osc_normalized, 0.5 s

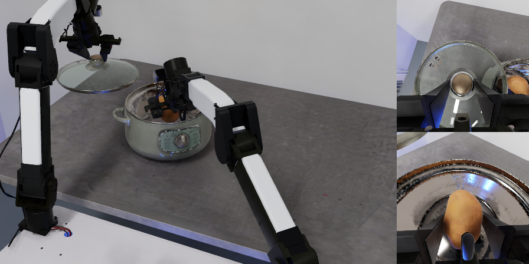R 467 196 93, 49 52 -69, 72 -69 0, 61. L 444 402 231, 45 11 -88, 23 -97 0, 46. Camera -674 -375 847, 77 32 -55, 38 -92 0

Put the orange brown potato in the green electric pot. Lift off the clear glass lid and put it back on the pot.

[0.012, 0.012, -0.056, 0.000, 0.000, 0.000, 0.55, 0.000, -0.001, 0.000, 0.003, 0.001, 0.000, 1.00]
